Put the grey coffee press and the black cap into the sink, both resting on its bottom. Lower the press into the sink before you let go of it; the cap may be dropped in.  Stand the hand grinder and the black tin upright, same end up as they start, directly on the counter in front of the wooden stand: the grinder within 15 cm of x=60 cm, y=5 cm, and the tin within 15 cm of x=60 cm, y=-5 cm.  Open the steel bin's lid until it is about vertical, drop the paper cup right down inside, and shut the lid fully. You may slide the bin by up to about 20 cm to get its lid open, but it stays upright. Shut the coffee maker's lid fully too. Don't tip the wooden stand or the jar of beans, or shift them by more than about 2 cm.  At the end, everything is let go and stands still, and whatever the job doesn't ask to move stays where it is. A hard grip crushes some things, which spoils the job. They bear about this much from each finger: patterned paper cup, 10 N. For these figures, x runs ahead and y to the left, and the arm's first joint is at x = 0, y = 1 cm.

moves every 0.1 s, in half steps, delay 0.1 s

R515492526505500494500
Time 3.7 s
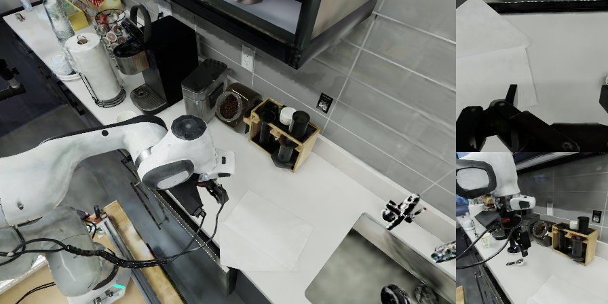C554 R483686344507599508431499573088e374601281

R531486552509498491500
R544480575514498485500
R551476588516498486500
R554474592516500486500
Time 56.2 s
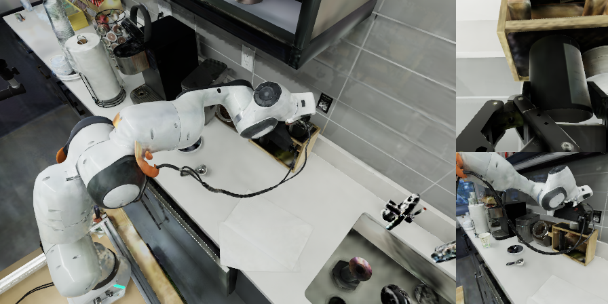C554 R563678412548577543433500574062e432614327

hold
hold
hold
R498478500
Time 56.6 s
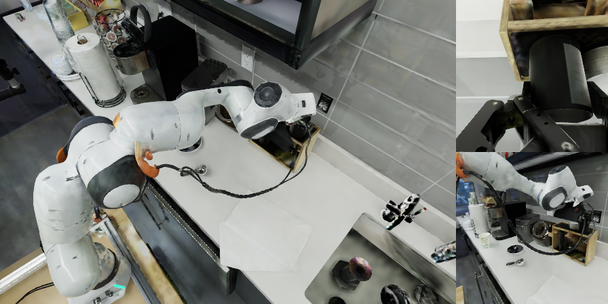C554 R563678412548577543433500575062e432614327

R498456500
R496458500
R494468499
R490482497
R488490497
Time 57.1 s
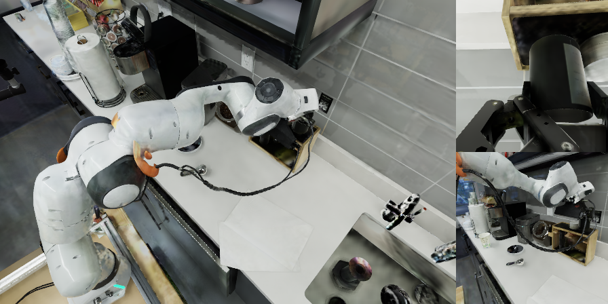C554 R564674412549576543433500574062e432614327

R489492495
R489492495
R489492495
R490492495
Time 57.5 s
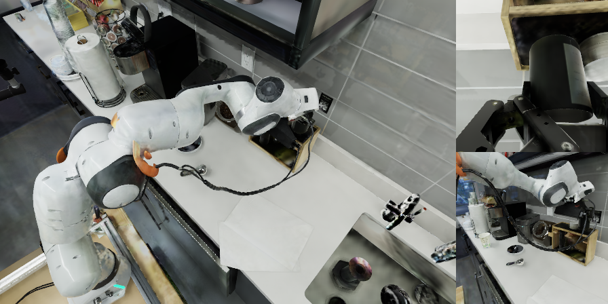C554 R564673412548576543433500574062e432614326

R492496497
R494500497
R496504498
R498504498
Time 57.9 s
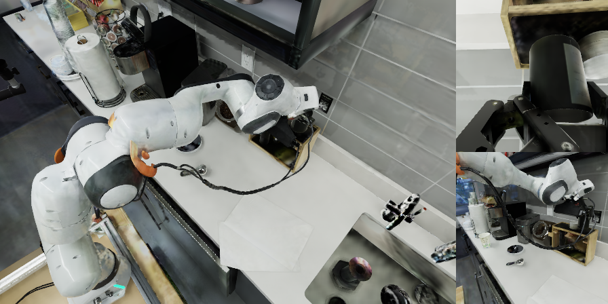C554 R563672412548577543433500574062e431614326

R498504498
R498504498
hold
hold
hold
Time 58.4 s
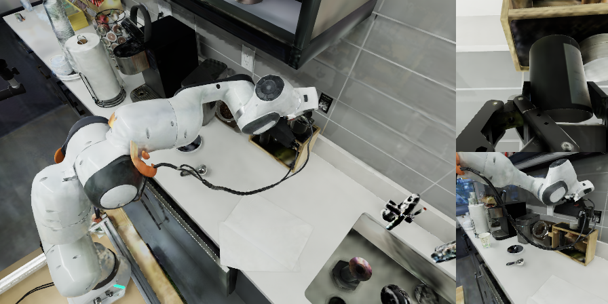C554 R563673412547577543433500574062e431613326

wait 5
R478500483
R454500465
R431502448
R437500455
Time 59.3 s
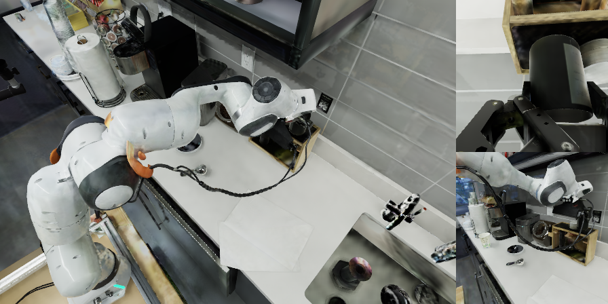C554 R561673409548577543434500575062e429611324

R427500452
R423500449
R416504445
R430504456
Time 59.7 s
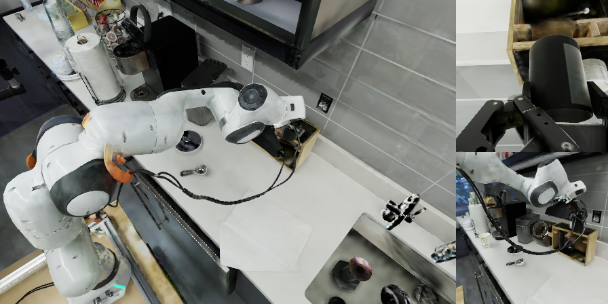C554 R552673402548577542435500576062e421606319

R432520460502498498490
R433536465502502498490
R431552466502504498490
R442570478502506498490
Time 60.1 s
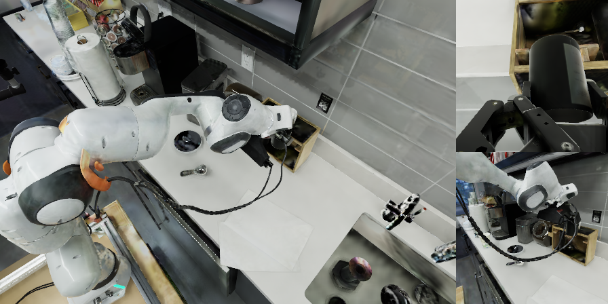C554 R543677395549577541436500576062e414602314

R457580491502510500490
R470588501502514500490
R483564506502510498490
R493568511502510498490
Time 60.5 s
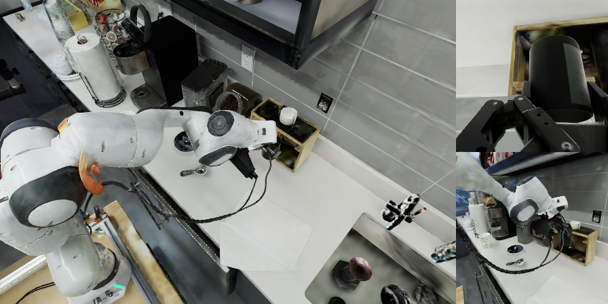C554 R535689392551577538439501579062e412601313

R500574514502512498490
R502588516502514498490
R506572515502512498490
R508576515502512498490
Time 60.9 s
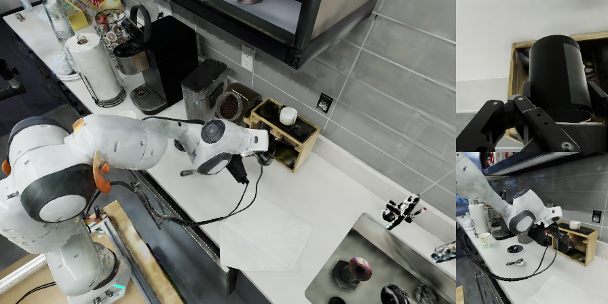C554 R532700392553577536444500583062e414603315

R510578515502512498490
R510588515502514498490
R513568513500510498490
R515572514500506498490
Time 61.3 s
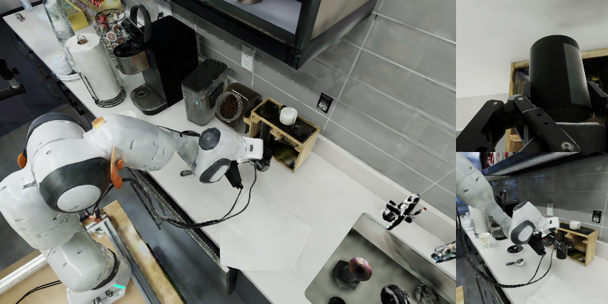C554 R531711393555577533449500586062e418605321

R519576512
R521570508
R519562506
R519552508
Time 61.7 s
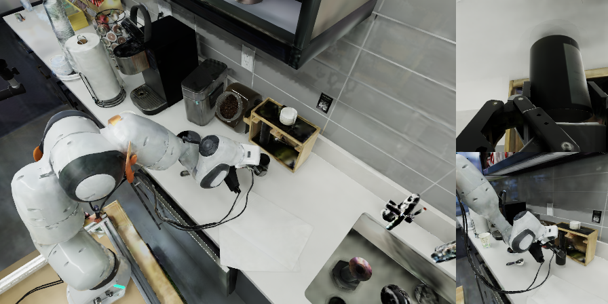C554 R530722394555577532450500587062e422609327

R521532508
R521518508
R521506508
R523502511
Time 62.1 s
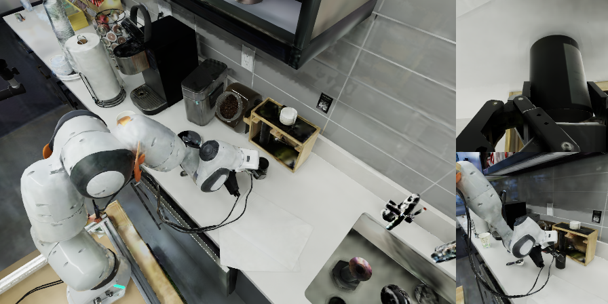C554 R530727393555577531450500587062e424611330

R521500510502502498526
R521502510502502498527
R519502508500502498526
R515506506500500498519
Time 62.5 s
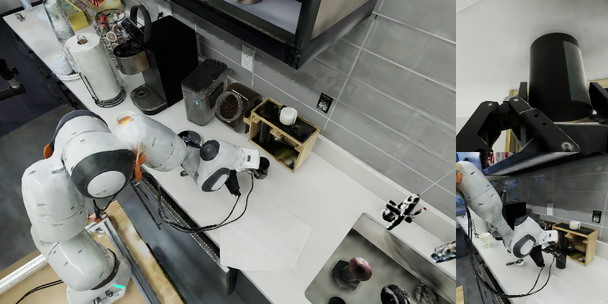C554 R532726394556577532451500587073e425612330

R510506505500500500510
R504506500
hold
hold
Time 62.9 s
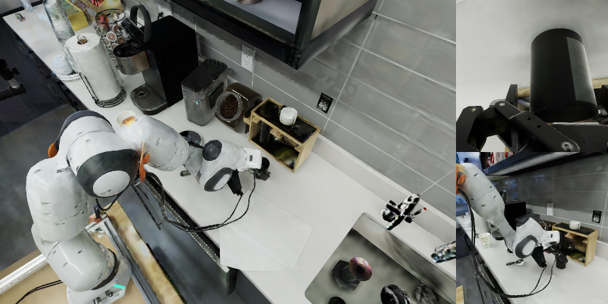C554 R533727395556576532451500587088e426613331

R496498500
R496496500
R496496500
R498496500
R487462493
R475426487
R466402514498492502493
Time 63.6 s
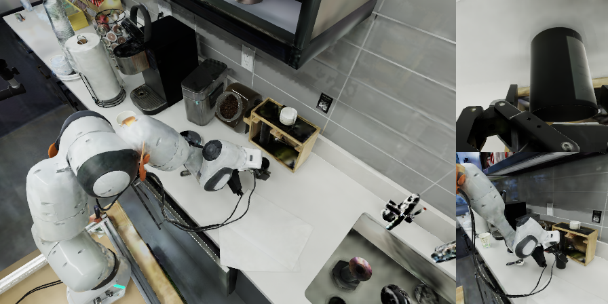C554 R534726395557576532451500587088e425612330

R453394539495484506493
R455416563493476507485
R466440575493474507491
R480464574493474507493
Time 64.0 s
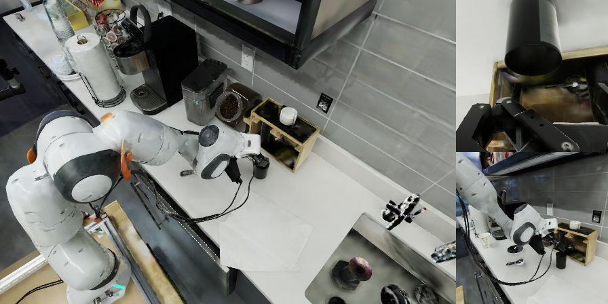C554 R530713401555576535447499585079e420607325

R492484553491480505500
R499492546492482503490
R503498543492484503490
R503500543494484503493
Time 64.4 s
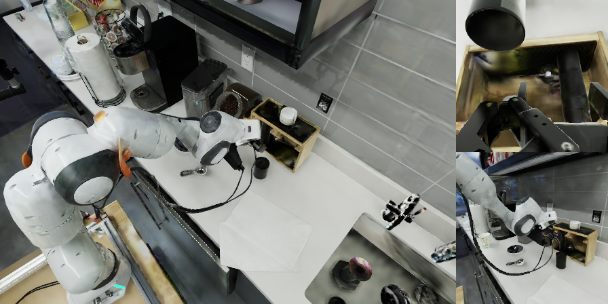C554 R527706412549577540437499578065e419607324

R504502539494486503500
R504504533494488503500
R505504525494490503500
R506504521496490504500
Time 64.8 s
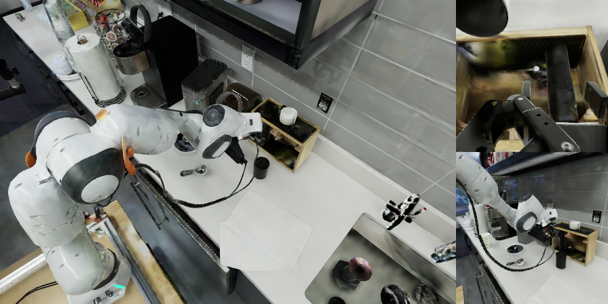C554 R527705418546578542433499575062e421608325

R504504519496490504500
R504506519496490502500
R502506520494490501500
R500508514494492503500
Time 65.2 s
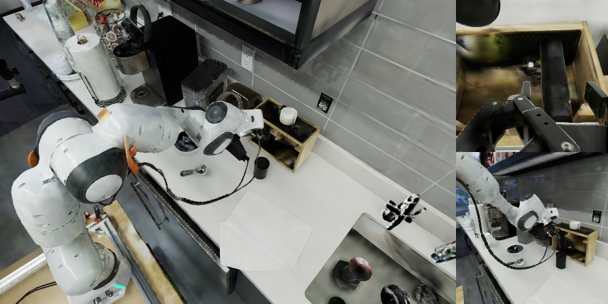C554 R527704421545578543431499572062e422608326

R501508510496494504500
R502508504496496502500
R502510500496496502500
R502510500496496502500
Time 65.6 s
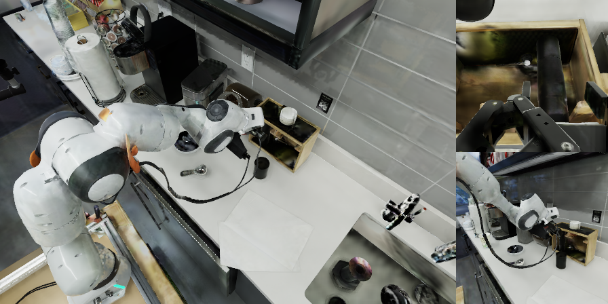C554 R527704423544579544430499572062e422609326

R502510500496496502500
R502508500
R502506500
hold
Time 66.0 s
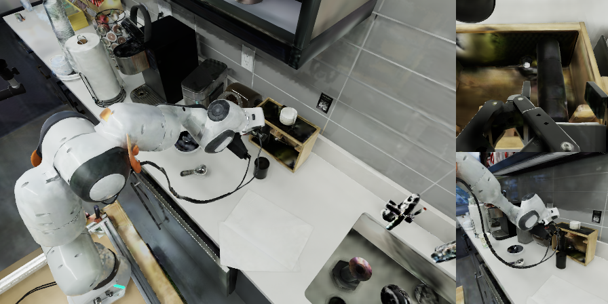C554 R527705423543579543429500571062e423609326

hold
hold
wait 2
R509512509509498491500
R518524520520494480500
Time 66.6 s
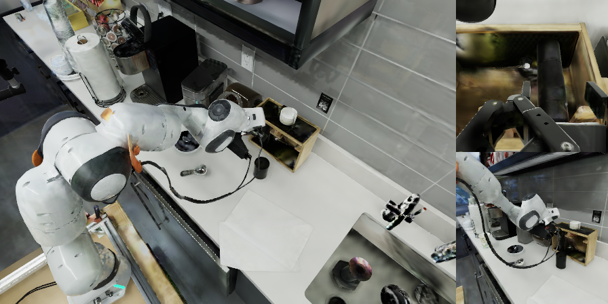C554 R527705423543580543429500570062e423609327

R529538531529492471500
R535554532534492467500
R539552534527496473505
R537542534522496480505
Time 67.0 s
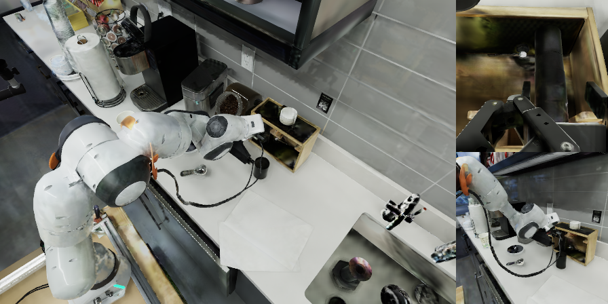C554 R531710427550568555426500567063e432615326

R532524540516496486500
R525508543511496489500
R522500539507496491500
R516496536505498492500
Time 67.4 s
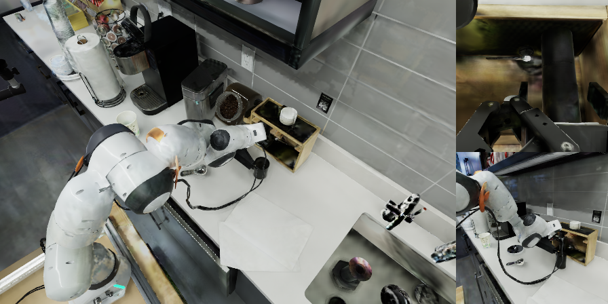C554 R536716430553562559426499567067e442622327

R512496534503498494500
R505498529503498494500
R502500520
R500502516
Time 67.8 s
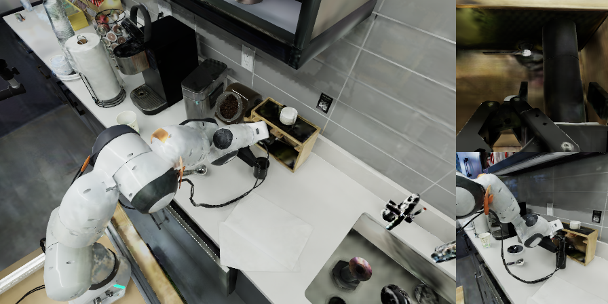C554 R538715433553560560426499567067e444625328

R498500516
R498500516
R496500516500498496460
R496500514500498496460
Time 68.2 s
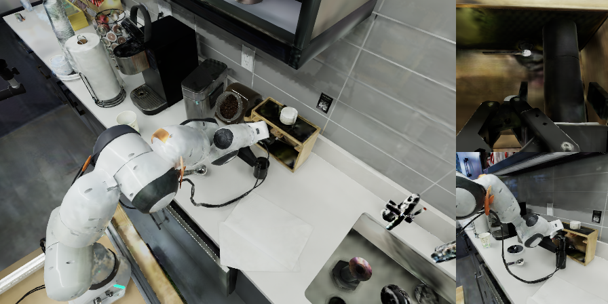C554 R539716433553560560426499567066e444625329

R497498510500498496460
R500498504500500498460
R502500498500500498460
R501500494500500500460
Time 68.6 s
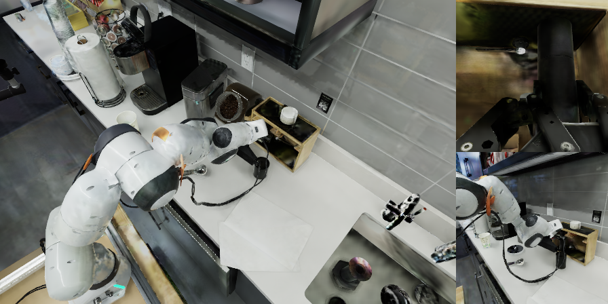C554 R538716436554559561425500566041e444626330

R501500494502502500460
R501500494502502502460
R501500494
R501500494
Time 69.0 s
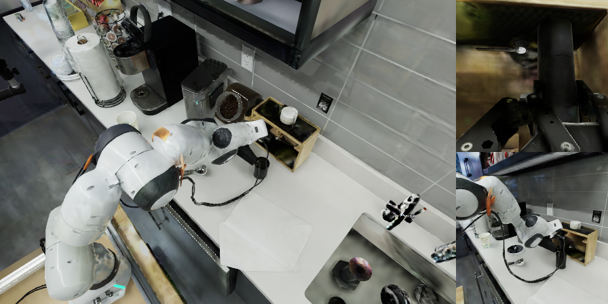C554 R538716436554559561425501566041e444626330

R501500494
R499500494
R498490496
R496482498
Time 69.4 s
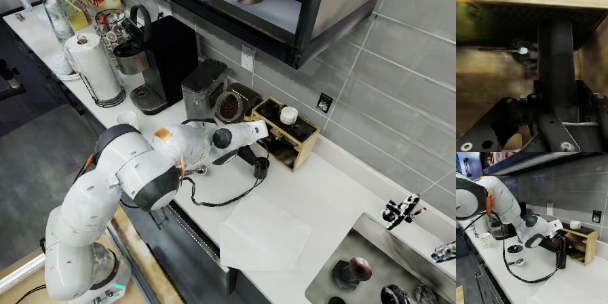C554 R539716435554558561425500567041e444626330

R494482499
R494482501
R494482501
R494482501
R494482501
R494482501
R494482501
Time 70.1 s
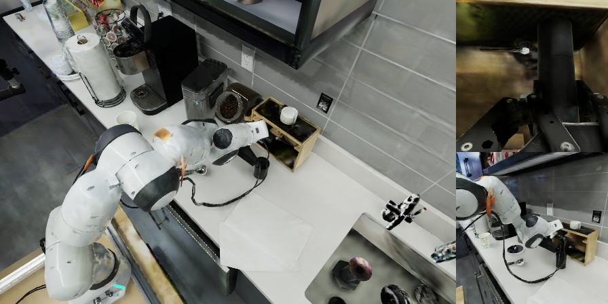C554 R539716435554558560426500567041e444626330

R494482501
R494484501
R494490499
R496494500
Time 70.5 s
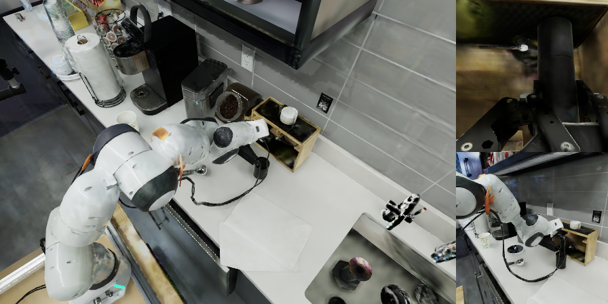C554 R539714435553559560425500566041e444625329

R498494500
R500496500
hold
hold
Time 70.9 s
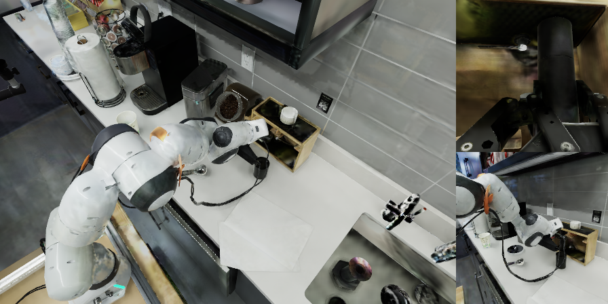C554 R538714435553559561425500566041e443625329

hold
R482496480
R462496460
R446498442
R433506428
R422506425498490500490
